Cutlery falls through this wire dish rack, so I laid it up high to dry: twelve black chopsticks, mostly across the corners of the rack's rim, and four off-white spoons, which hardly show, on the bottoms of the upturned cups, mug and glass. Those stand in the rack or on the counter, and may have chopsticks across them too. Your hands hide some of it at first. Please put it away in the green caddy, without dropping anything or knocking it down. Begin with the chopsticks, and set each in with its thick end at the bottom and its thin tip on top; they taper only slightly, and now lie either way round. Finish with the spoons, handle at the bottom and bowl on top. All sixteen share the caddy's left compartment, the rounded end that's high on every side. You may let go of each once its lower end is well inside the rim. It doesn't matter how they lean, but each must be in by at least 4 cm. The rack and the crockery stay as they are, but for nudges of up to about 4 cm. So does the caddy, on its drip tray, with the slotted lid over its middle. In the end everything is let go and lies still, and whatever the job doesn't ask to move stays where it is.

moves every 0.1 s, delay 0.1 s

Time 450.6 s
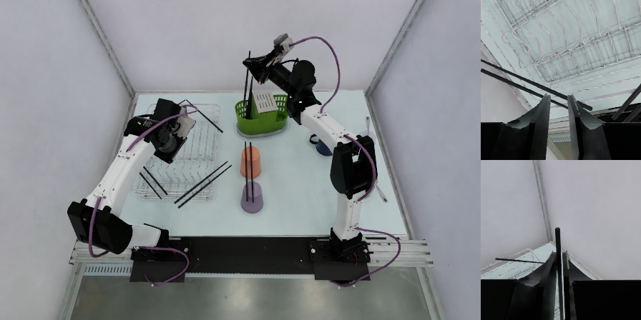C560 R502643425423472558558507581005 L434691361491591540588525461018

R508509509500505501497 L460507508507439477500
R508508507500504501497 L461507508508442478500
R507508507500504501497 L461508508508444479500
R507508507500504501497 L463511507506450482500
R507508507500504501497 L465512507504456484500
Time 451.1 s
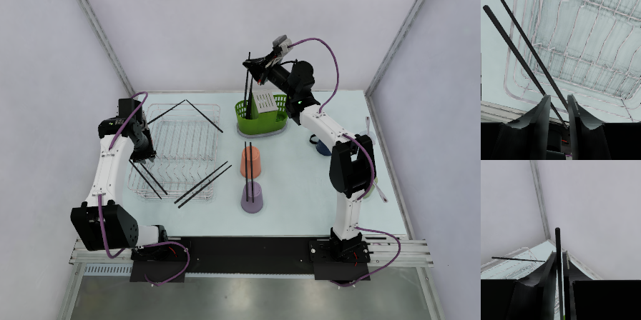C560 R502645426424473559559507580005 L418694362484592537596505528018

R507506506500503501497 L474519508499467487500
R506503505 L480525508495476489500
R504500503 L490523507495486492500
R502499501 L495517506496493494500
L498509504499496496500
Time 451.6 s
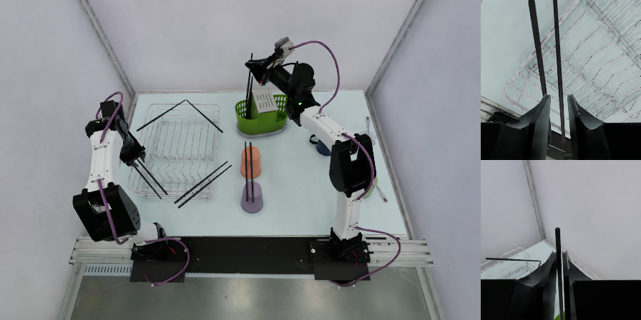C560 R504647428426472561562508578005 L407701363483595527575495566018

L498504503500498497500
L497503502
R499501499 L497503502
L497503501
L497503501
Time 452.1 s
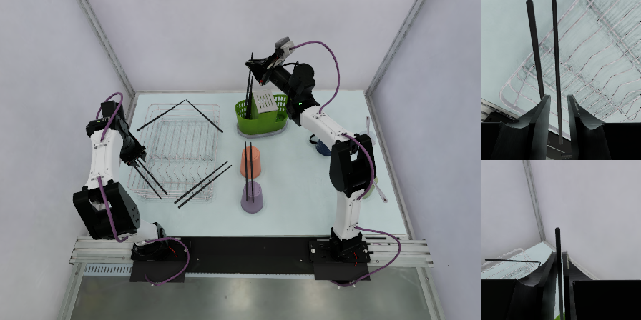C560 R504646428426471561562507578005 L408702364484595527574494567018

L498503501
L499502501
hold
hold
hold
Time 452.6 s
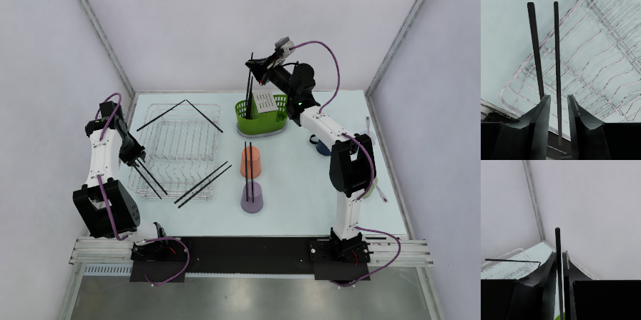C560 R504646428426471561562507578005 L407703364485595526573493568018

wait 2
R495499500 L500505501497500500500
R492498500500499500497 L500511501495500499500
R490513506498499499497 L500521501491500498500
R489527513495499498497 L500527501489500497500
R488542518492499497497 L500526501489500497500
R487550520491499497497 L500522500490500498500
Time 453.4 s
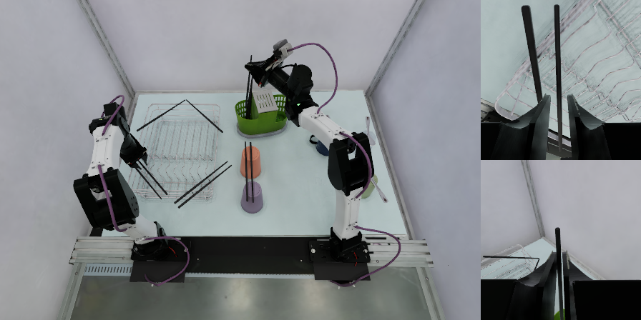C560 R503653430426475562562509578005 L407710364488598517573497568018

R489544517492499497497 L500513499494500499500
R490537513494499498497 L500505500
R492522508496499499497
R493511505498499499497
R494500502500499500520 L500499499499500500482
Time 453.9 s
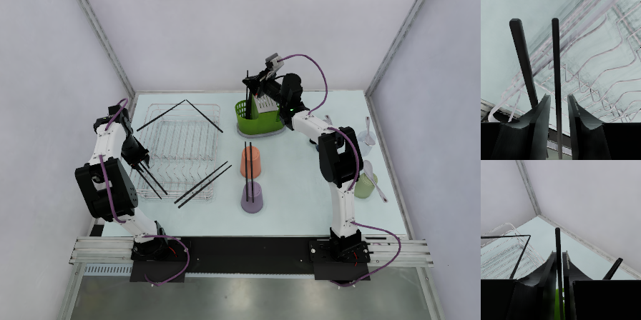C560 R501673436425487565563516576005 L407715365490599510573500568018

R495494501501499501520 L500499498499500500482
R495490500502499501518 L500499498499500500490
R495491500 L500499498
R495490500 L500499498
R495490500 L500499498
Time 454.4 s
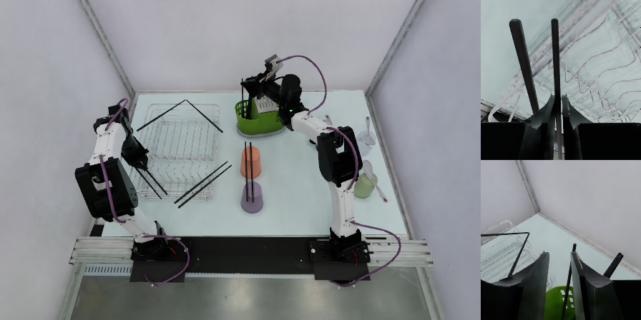C560 R501675436425488565563517576023 L407715365490599510573500568005

R495491500
R497492498 L500496499500500501496
R499495496 L500494500501500501496
R511493492499501501500 L498480501508501504496
R522487488498502501500 L496465501514501507496
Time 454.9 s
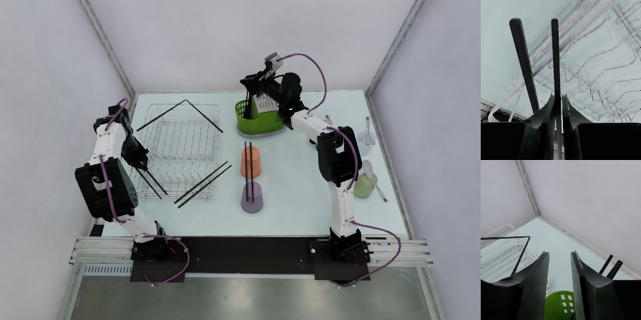C560 R500673437425486564563516576023 L407715365490599510573500568005

R542477496499505503500 L504447509521508511496
R560461504501508504500 L511433516526514515496
R577447517507512505500 L524435527526522517496
R584446523509514504500 L535441538525528517496
R572454519512513500500 L544446546526529516496
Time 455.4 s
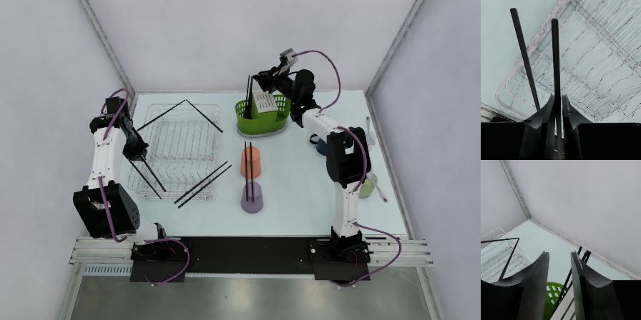C560 R513670439429486569567518572023 L410700367483594530579495562005

R558458513514512496500 L549445552529528514496
R529471499514506491500 L557436558536525509496
R510481490514503488500 L563426562543523504496
R500483486512500489500 L565419564548519496496
R499483485510499491500 L566414565550515490496
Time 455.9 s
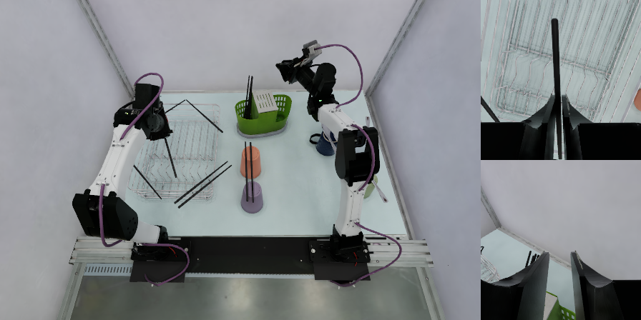C560 R534664448440482578578508562023 L434684384491577563597491524005

R499484485508499494500 L565409565552512483496
R500485486506499496500 L567406564553512478496
R500485487505499497500 L570407561552514474496
R500484488505499498500 L573414556550517473496
R500484488505499498500 L579433549545523480496
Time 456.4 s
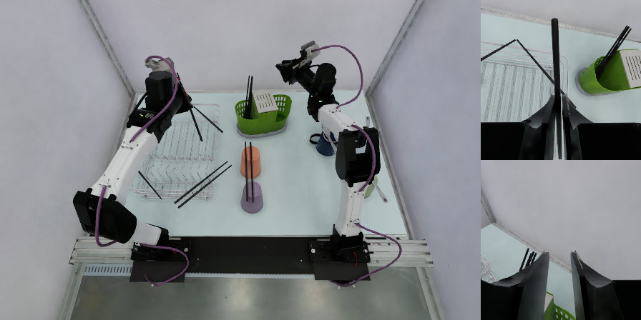C560 R534664447438482577578501563023 L456660406513535593595468499005

R500485489504499499500 L585446542542527487496
R500488493503500499500 L588460534540530498496
R499495497 L589469528540532508496
R499502501 L578478523537528513496
R499507502 L569479520534525514496
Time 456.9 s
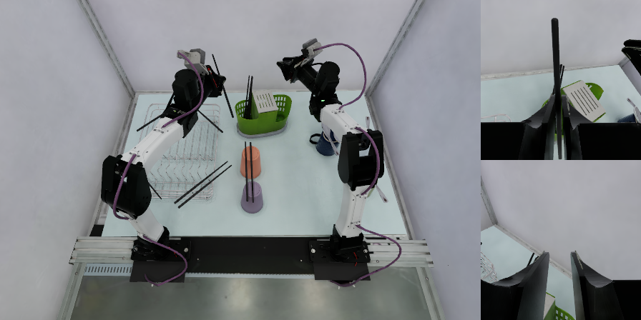C560 R534658443437480575577497564023 L482658422540505592587465465005

R500507503 L549479512528518510496
R501506503 L534481507522513507496
R501504503 L521479501517508503496
R501504503 L515476499514506501496
R501504502 L512473497513505499496
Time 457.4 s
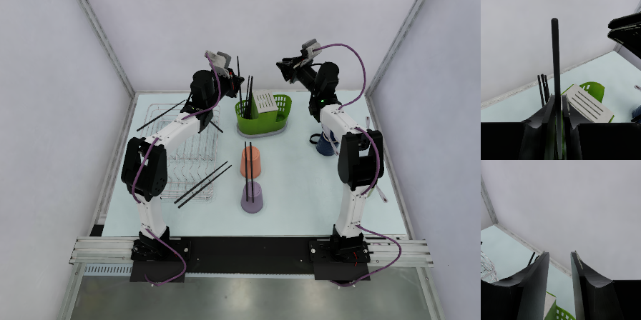C560 R533659443437480575577497564023 L499666431558499582581485443005

R501504503 L511471496512504498496
R501504502 L510471495512504498496
R501504502 L510472496511503498496
R501504502 L510473496511503498496
R501504502 L510473496511503498496
